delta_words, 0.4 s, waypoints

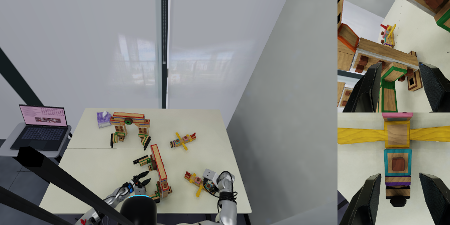R 263 938 318, -21 97 12, 53 1 84, 44. L -91 905 359, 77 18 62, 14 89 -44, 45. Camera 1000, 2 73 68, 100 -2 0

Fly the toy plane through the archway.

R right 1 up 52 near 1 ccw 1 tipleft 1 open 1 L tipaway 0 open 1
